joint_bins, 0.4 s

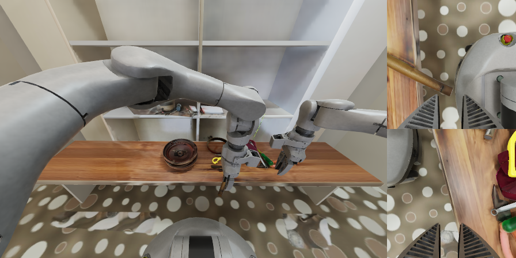R joints 39 -84 -98 -115 4 -45 78, 437 -409 122, 0 0 -100, 97 -24 0, 29. L joints -54 -6 106 -87 -93 73 -12, 361 -121 117, 0 0 -100, -100 4 0, 35. Base. Camera 41 27 633, 84 1 -55, 1 -100 0

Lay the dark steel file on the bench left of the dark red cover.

128 128 128 128 128 128 128 63 128 128 128 128 128 128 128 75 143 126 128
